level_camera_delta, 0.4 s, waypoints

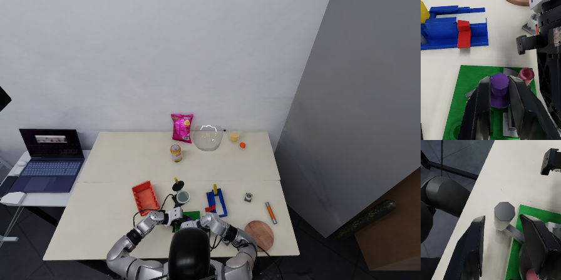R -106 1025 286, -71 65 -28, -35 2 94, 35. L -92 1013 363, 86 49 12, 13 0 -99, 17. Camera 1089, 1 76 65, 100 -2 0

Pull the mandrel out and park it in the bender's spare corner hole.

R543405518500500500501 L499466500499500500483
